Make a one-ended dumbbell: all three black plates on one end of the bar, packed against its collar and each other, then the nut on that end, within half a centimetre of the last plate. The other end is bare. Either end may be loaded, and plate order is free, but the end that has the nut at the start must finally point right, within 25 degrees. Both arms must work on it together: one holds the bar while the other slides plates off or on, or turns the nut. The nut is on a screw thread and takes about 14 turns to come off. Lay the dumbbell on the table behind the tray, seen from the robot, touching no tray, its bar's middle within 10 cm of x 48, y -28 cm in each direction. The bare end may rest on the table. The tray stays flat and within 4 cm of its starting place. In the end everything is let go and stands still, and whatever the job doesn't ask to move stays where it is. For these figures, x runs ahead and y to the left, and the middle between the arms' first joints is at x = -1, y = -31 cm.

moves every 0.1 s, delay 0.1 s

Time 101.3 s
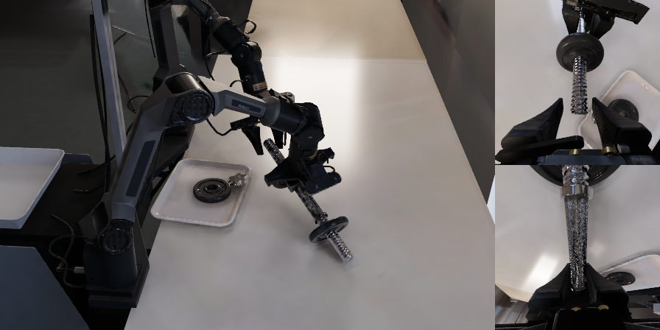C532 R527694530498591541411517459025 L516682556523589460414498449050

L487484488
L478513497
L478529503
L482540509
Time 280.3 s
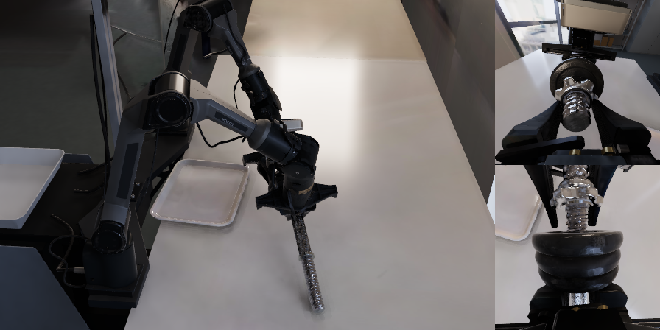C532 R524693505502589545599492513022 L520687521516541410402498481049

R503495502 L503463486
R505495502 L515473491497502498500
R506495501501503498490 L516503503498503499500
R506495501501502498490 L514526513
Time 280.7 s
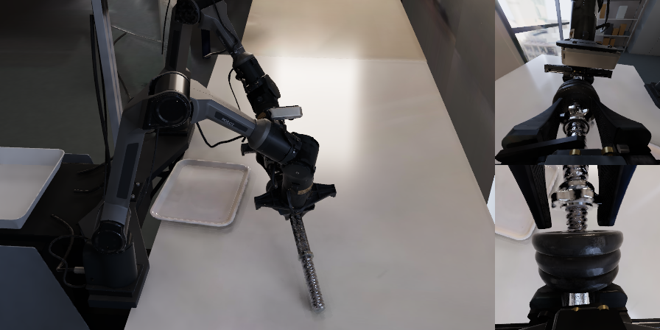C532 R523693505501589545599492514022 L522677517517539410402500481049

R505495502 L511540518
R503494502 L508532515
R502494502 L496520509
R502494502 L484508502500497501500
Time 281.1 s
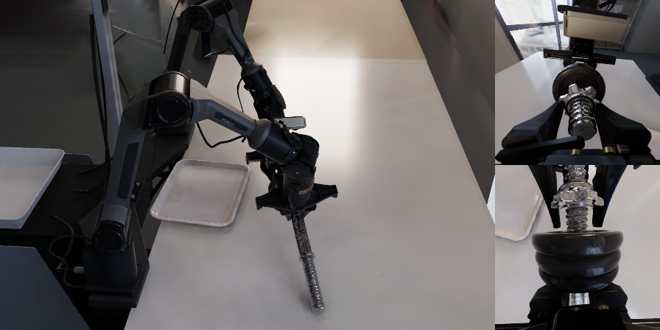C532 R524693505502589545599491512022 L523687521515540409401499483049

R502494502 L482484491
R502494503 L485460481
R503494503 L503463486
R505495502501503499490 L516472490497502499500
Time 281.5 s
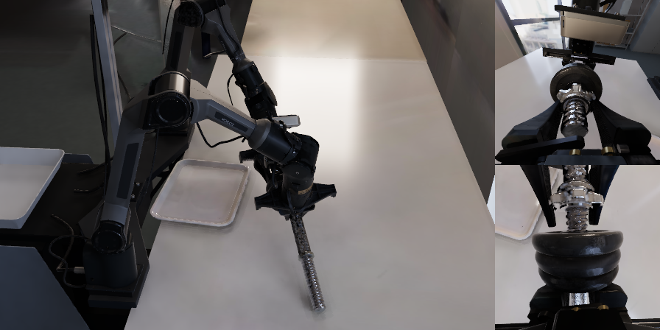C532 R523693505500589546599492515022 L520680518519541411402498478049

R506495501501503498490 L516503503498503499500
R506494501501502498490 L513526513
R505494502 L511541518
R503494502 L508532515
